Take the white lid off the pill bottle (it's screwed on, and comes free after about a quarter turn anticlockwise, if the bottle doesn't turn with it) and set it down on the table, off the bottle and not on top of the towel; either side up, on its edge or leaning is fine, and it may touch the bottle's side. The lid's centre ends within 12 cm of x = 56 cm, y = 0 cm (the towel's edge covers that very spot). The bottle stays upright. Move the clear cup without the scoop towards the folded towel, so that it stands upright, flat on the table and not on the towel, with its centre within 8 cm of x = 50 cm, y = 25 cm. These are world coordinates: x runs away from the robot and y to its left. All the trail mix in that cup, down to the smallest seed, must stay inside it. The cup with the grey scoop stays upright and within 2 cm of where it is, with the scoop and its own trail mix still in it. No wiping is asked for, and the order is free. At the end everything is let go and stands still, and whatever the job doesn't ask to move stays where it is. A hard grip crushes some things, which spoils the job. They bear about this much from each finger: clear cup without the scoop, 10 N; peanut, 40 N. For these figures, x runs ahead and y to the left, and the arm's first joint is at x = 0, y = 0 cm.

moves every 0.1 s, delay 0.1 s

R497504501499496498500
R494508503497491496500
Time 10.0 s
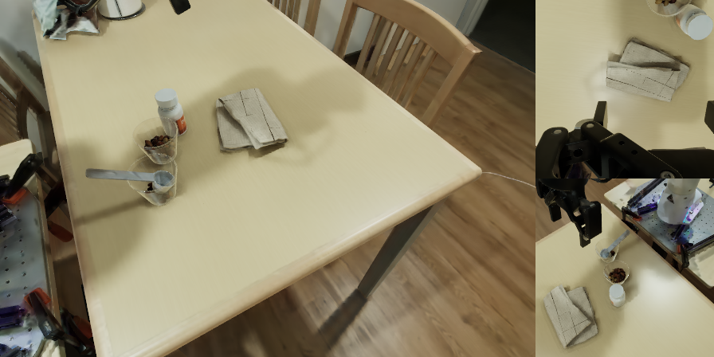C551 R471546368520598510441503581088e363453294

R490514505495484492500
R487518506493480489500
R485520506492477488500
R483519505492475487500
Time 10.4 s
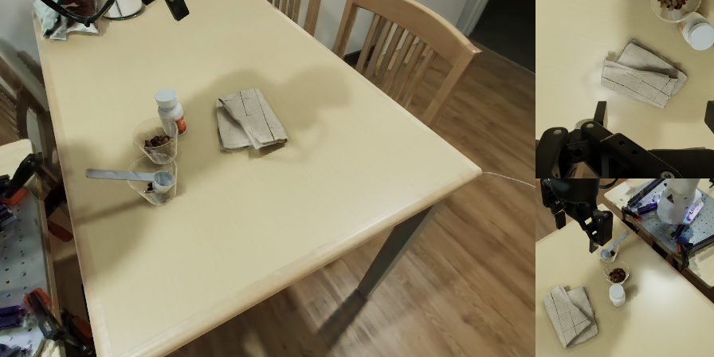C551 R468551370523597508432511572088e362453295

R483518504491475487500
R483517503491475487500
R483517503490475487500
R483517503490475487500
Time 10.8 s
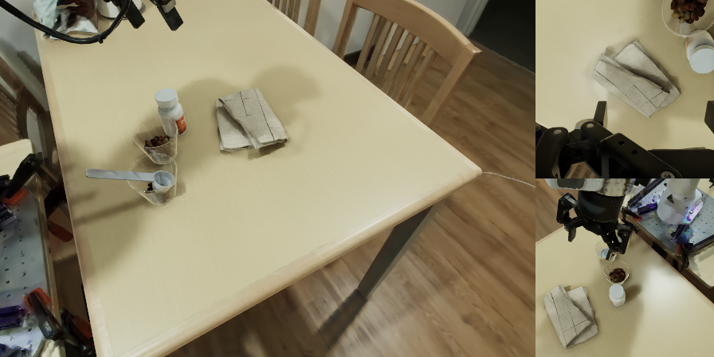C551 R463558373532595505419525552088e360453295

R483517504489475487500
R484517504489475487500
R485516504488476488500
R487516503488476488500
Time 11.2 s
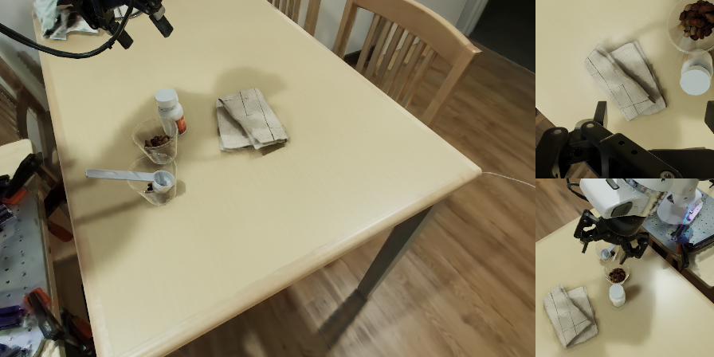C551 R457565375541591503412539528088e359454296

R488516503487477488500
R488517503487477488500
R487519505486478489500
R487520506486479489500
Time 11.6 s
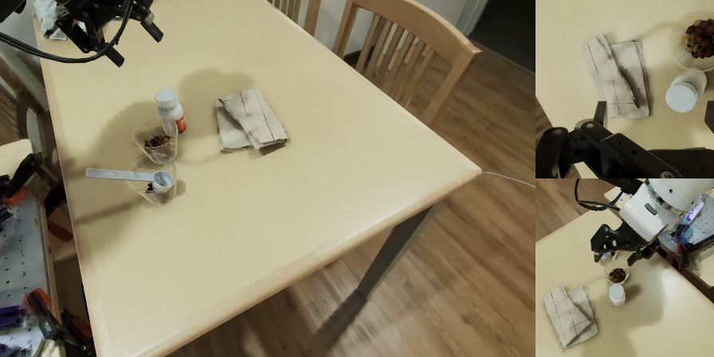C551 R452570376551586501414551500088e357454298

R487521508486480490500
R487521509486480490500
R487522509486481491500
R487522509485481491500
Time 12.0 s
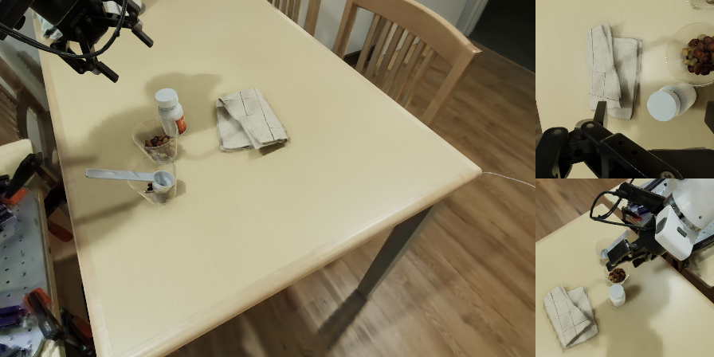C551 R447576378560580500423557472088e356454303

R487522508484482492500
R488522506483483491500
R490521505482484491500
R492520505482484491500
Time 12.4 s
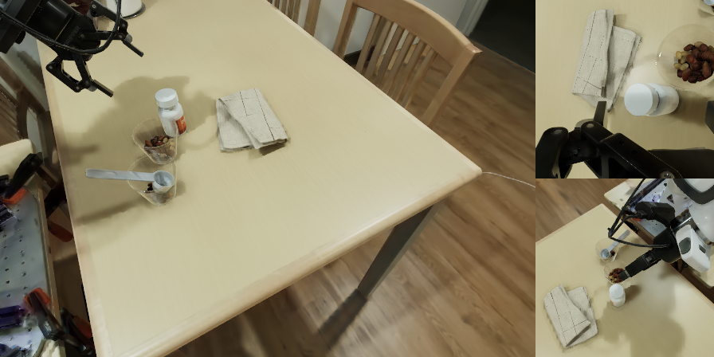C551 R441583379566575499436556448088e358454308

R493519504482484491500
R494519503482484492500
R494520500482484492500
R494520498481485493500
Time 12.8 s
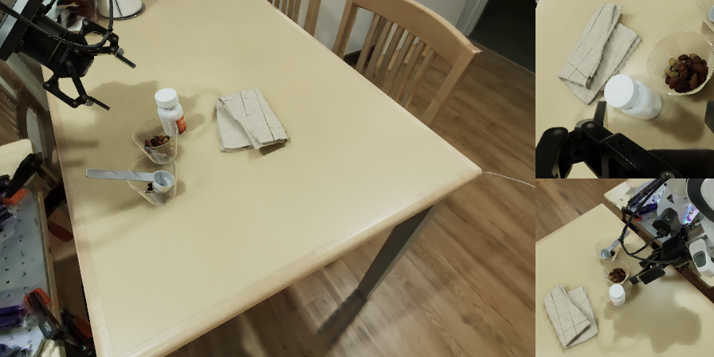C551 R437589378574568497452549427088e363454312

R495521494480485493500
R494521491479485493500
R494522489478484494500
R493522487478485494500
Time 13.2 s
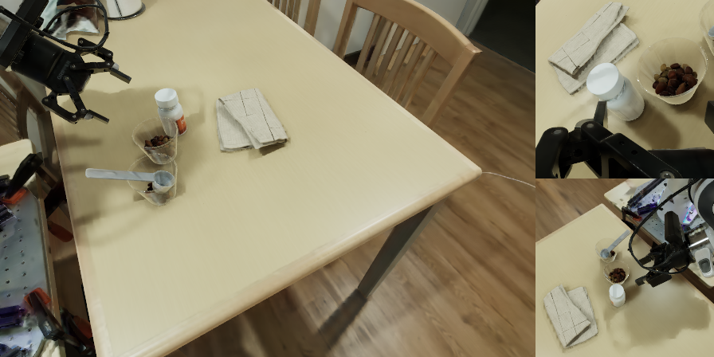C551 R435595375579561496468536412088e372454317

R495517491483489496500
R495515492485490496500
R496513493486491496500
R496512493486491496500
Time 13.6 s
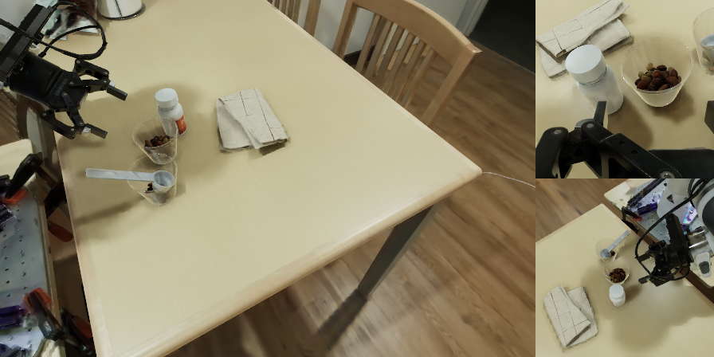C551 R433600371582557494479521404088e381456322

R496510495489492497500
R497509497490493497500
R498507497491494497500
R499507497491494497500
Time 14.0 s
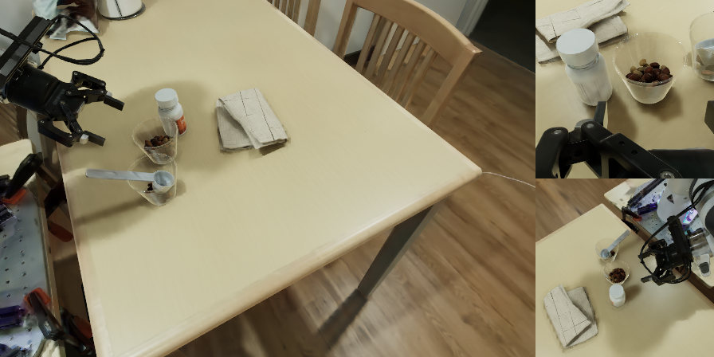C551 R431603369584554494486510402088e387458325

R499507496491494497500
R500508496491494497500
R501506497493496497500
R502505499496497498500
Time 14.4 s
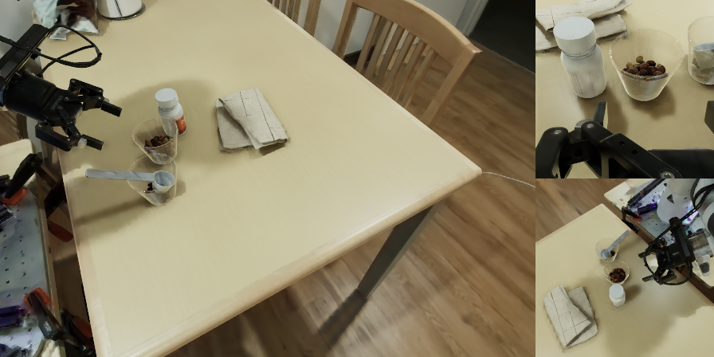C551 R430604367586551494491503400088e391460328

R503503501497498499500e503503506
R504501502e500502504
R504499504
R503499505
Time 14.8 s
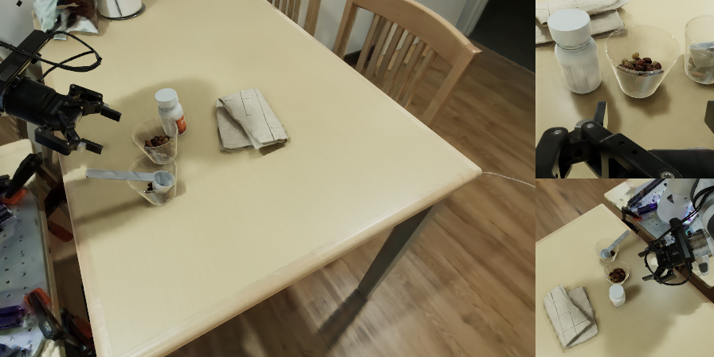C551 R430606366586551493492500400088e392461330

R504498505
R503499503
R502499502
hold
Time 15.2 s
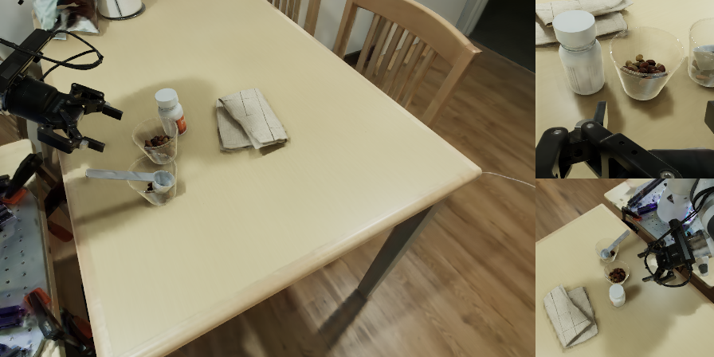C551 R431605367586550494493499400088e392461330

hold
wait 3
R510509498500497500500
R520518496500493500500
R527525493500492500500
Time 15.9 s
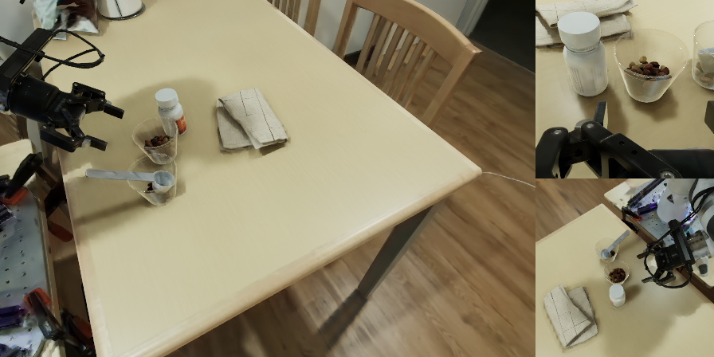C551 R432605368587549496496499400088e393461330

R528529489501493501500
R518525489501496502500
R513519491502498502500
R510513495
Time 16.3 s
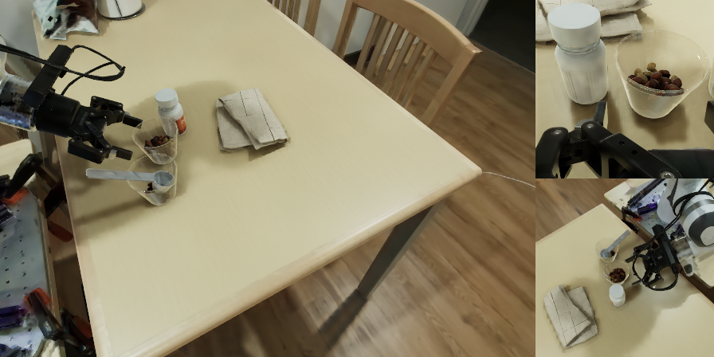C551 R441612367587549503505497400088e401465332

R511509498503500501500
R514507499503501501500
R514506498503502501500
R513506498503502501500
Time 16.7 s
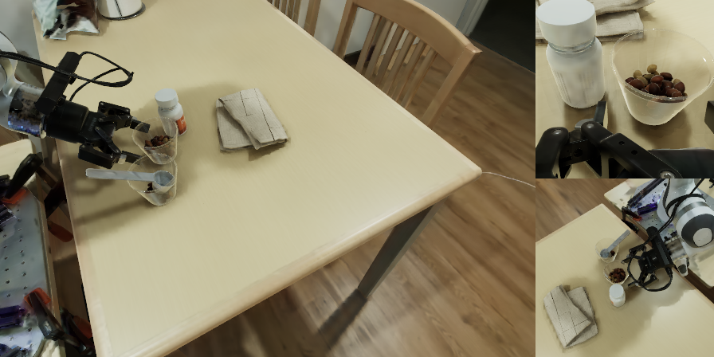C551 R445613367587549505507498400088e405467332

R511506498502502502500
R509506498502502502500
R509506498502502502500
R508507499502501502500
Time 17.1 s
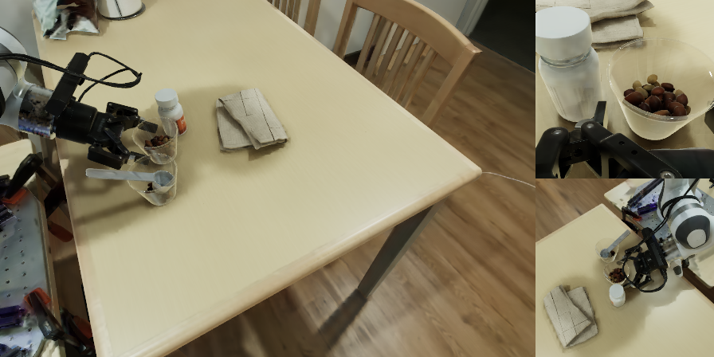C551 R449614367588548505506498400088e407467332

R507507499501501503500
R504507498501501503500
R501506498501502503500
R499506498501501503500
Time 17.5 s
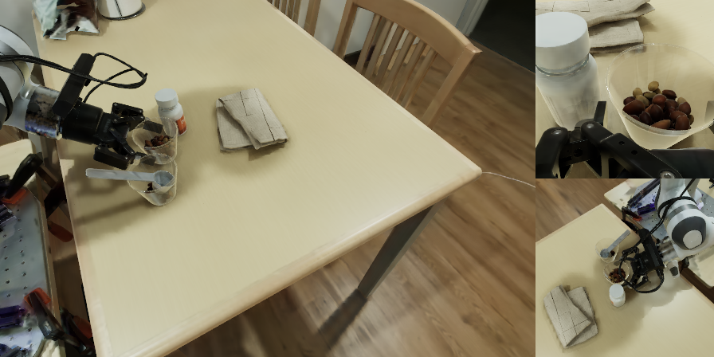C551 R451614367588548505506499400088e408468331

R498505498501501503500
R498505498501501503500
R498505498501501503500
R498504500
R499502501
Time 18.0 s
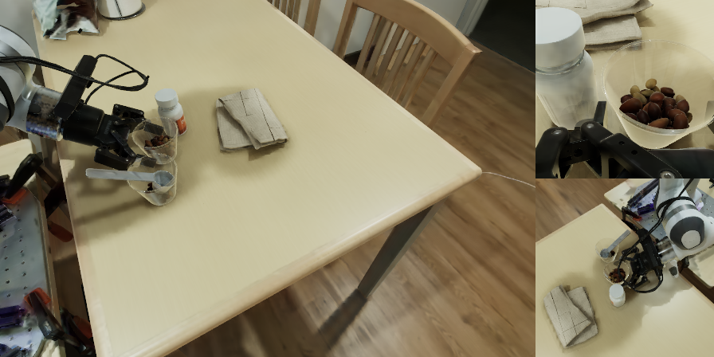C551 R451615366587549504506499400088e409468331

R498500502
R498500502
R499499501
hold
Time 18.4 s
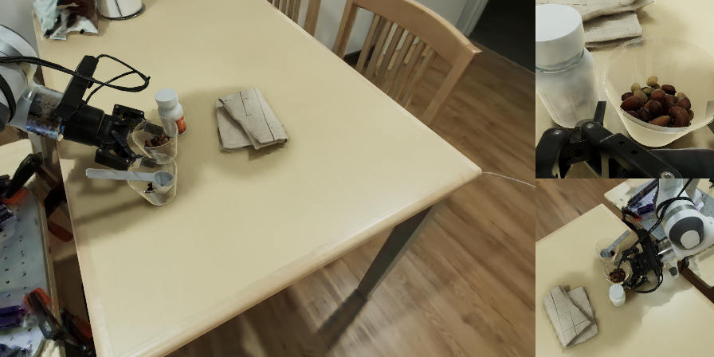C551 R451616366586550505506499400088e409468331

hold
hold
R500499499500500500493
R500499499500500500493
R500499499500500500495
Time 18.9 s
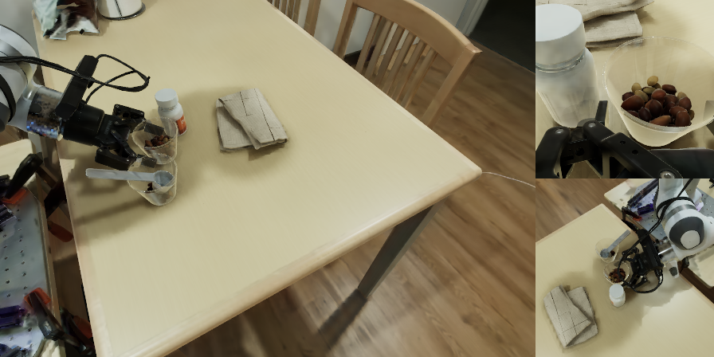C551 R451616366586550505506500400083e409468331

hold
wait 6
R500492500
R500486500
R499479499
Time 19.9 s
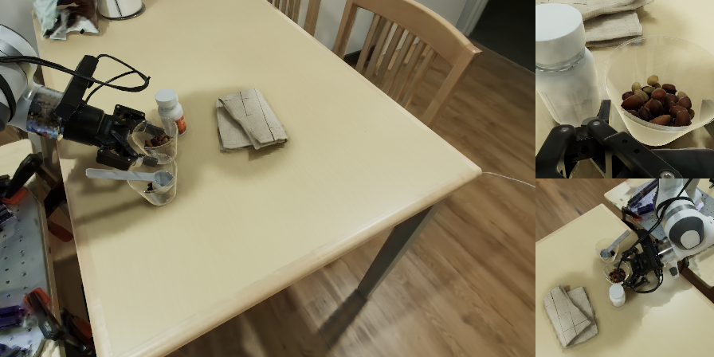C551 R450615367586551505506500400081e408467330

R497475497500501499500
R489475495499503498500
R483477494498504498500
R480481494497504498500
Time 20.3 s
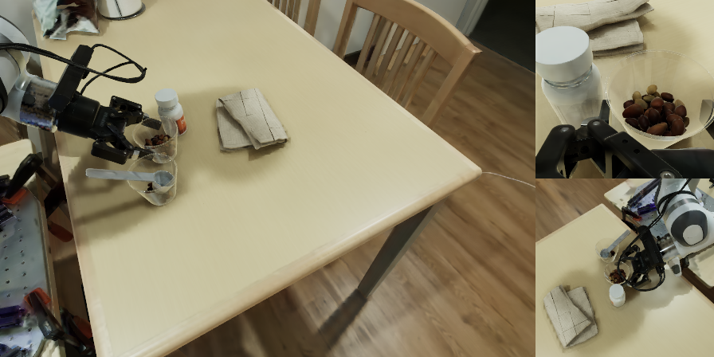C551 R449611367586551505504502400081e403464328

R485486495497503498500
R488488496497503498500
R489490496497503499500
R489491496497503499500
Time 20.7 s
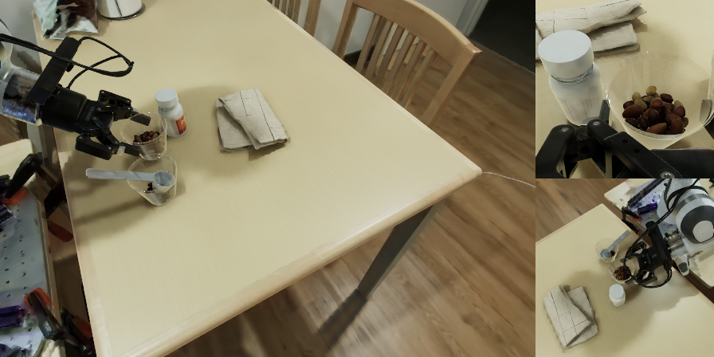C551 R445608366586551502500503400081e398461327

R489490497497502499500
R489490497497502498500
R490490497497502498500
R491491498497501498500
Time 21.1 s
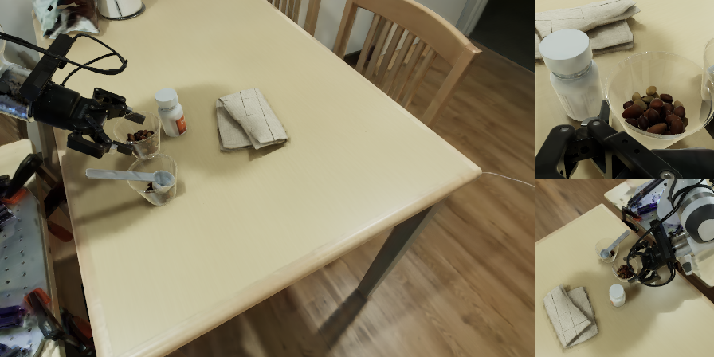C551 R442607366586551499497503400081e395460327

R494492498497501498500
R496493497496500499500
R498494497496500499500
R498495497497500499500
